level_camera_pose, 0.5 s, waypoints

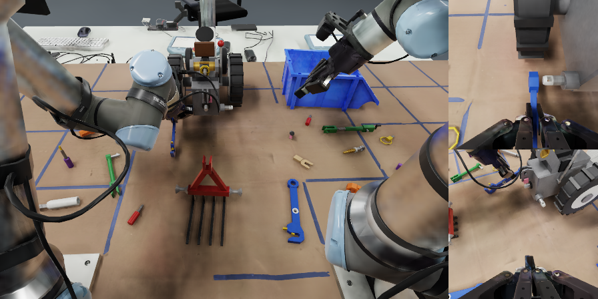R 197 356 571, -55 82 19, 32 0 95, 0. L -149 499 644, -3 83 56, 100 0 5, 8. Camera 562, 1 70 71, 100 -1 0
R549589393445582519532500595000 L463625411497583556600500505008

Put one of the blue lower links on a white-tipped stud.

L464624411498583556600499505000
